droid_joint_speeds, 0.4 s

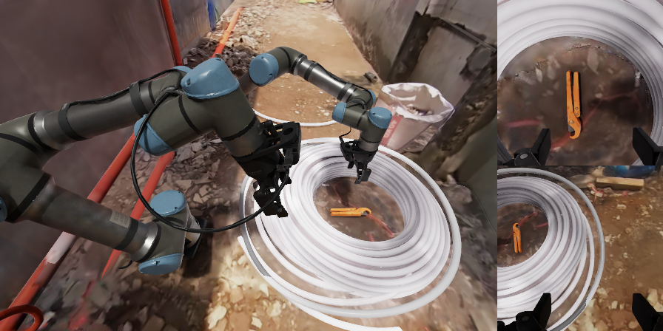R joints -72 -54 -111 -77 83 15, 380 -488 581, 50 2 -86, 3 -100 -1, 88. L joints -117 -138 -54 -76 90 136, 656 -48 256, 1 0 -100, -28 96 0, 87. Camera 372 -802 998, -17 68 -71, 97 24 0

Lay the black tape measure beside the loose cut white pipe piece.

[0.00, 0.00, 0.00, 0.00, 0.00, 0.00, 0.00, -0.15, 0.53, -0.88, 0.35, 0.00, 0.02, 0.00]
